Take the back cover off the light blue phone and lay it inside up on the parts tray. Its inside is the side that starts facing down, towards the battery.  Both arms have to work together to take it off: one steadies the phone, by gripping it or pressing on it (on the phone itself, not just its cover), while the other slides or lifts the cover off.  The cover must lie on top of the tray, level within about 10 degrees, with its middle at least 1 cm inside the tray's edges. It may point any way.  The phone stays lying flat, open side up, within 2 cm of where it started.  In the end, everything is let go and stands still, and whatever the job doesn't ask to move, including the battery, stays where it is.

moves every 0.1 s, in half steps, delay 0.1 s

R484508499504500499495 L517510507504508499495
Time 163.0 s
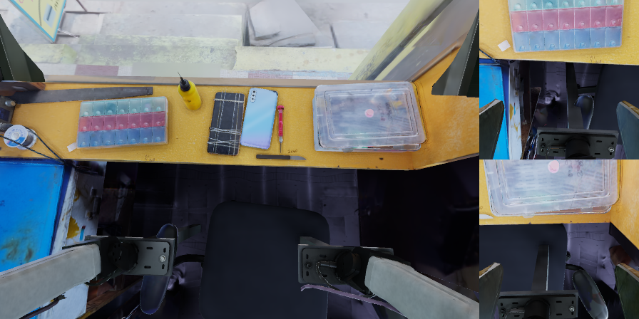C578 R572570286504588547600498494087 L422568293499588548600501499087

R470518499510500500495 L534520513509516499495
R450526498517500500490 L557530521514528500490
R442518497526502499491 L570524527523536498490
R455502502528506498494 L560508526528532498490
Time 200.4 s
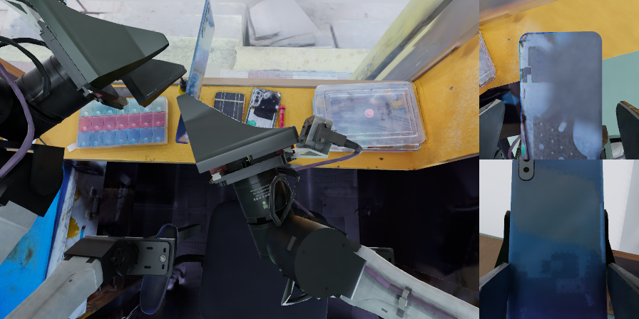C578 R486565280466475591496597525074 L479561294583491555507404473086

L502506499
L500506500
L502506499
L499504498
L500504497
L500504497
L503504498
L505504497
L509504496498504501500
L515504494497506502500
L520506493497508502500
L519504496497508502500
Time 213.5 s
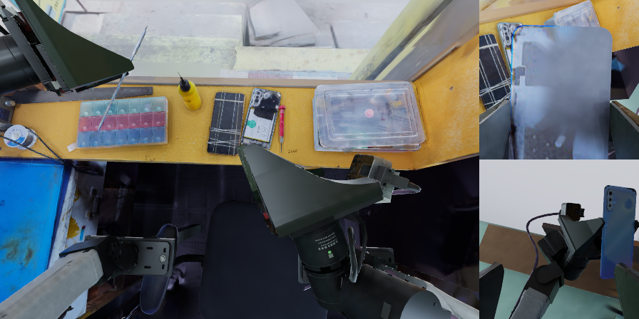C578 R502564266465471589489596527086 L457576300580530552553425462074

R503538505495506486500 L451544496503498532500
R503520505497504492500 L444550497504498537500
R504510502 L441556500506498540500
L450544498503496532500
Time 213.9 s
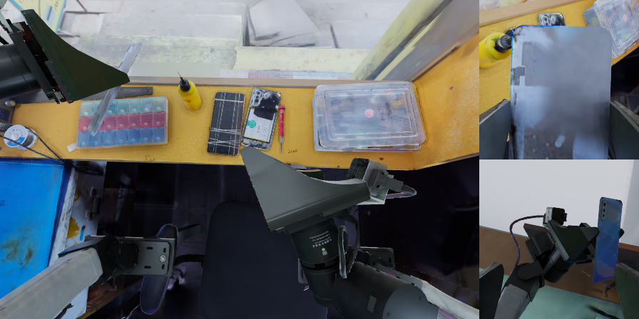C578 R502569267466475591497597525086 L449585301572542555567439458074

L448552500504496537500
L446564499506496540500
L455558495500496532500
L450568498502496535500
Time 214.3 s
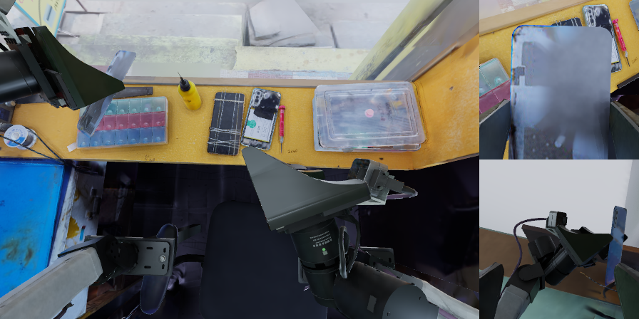C578 R503569267466475591497597525086 L442593302563551559578454457074

L447570505509496540500
L455558502507496534500
L455562505509494538500
L452560512515494543500
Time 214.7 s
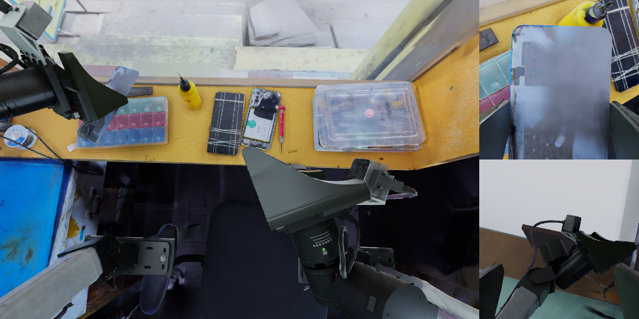C578 R503569267466475591497597525086 L437603303553559561585467458074

L461548508512496535500
L462550509516496540500
L464552515519498545500
L474544511515498538500
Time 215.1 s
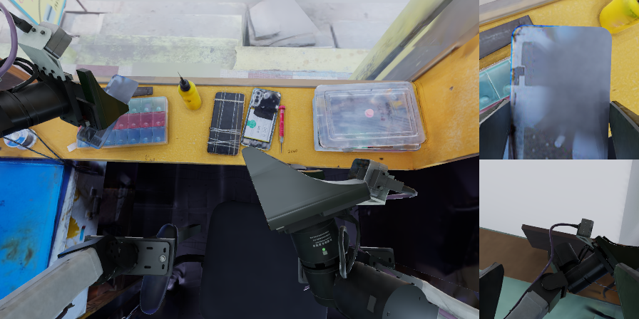C578 R503569267466475591497597525086 L432614304541564565590485459074

L475546513512498528500
L474540518511498519500
L478548513508500514500
L481548511505500511500
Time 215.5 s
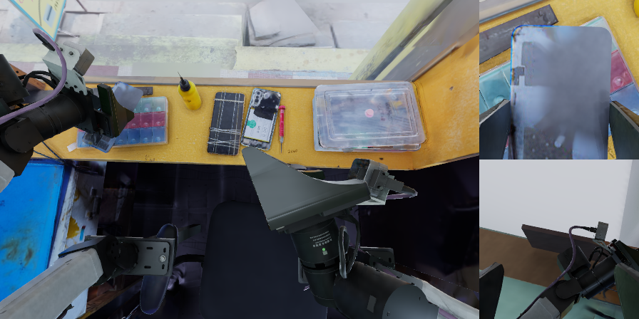C578 R503569267466475591497597525086 L430622305534565568591495459074

L484540509504500509500
L486532508503500508500
L489526508502500506500
L489524505
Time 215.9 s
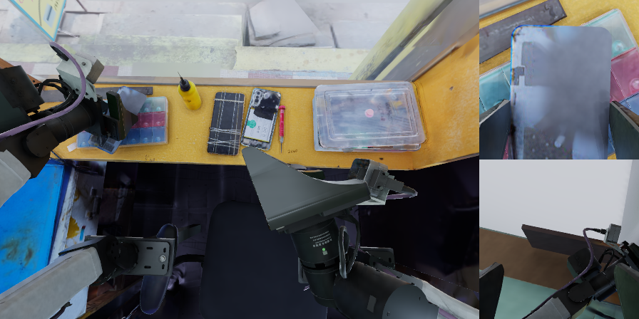C578 R503569267466475591497597525086 L429627306532565569591498459074

L491526501
L492526499
L493526497
L493526497
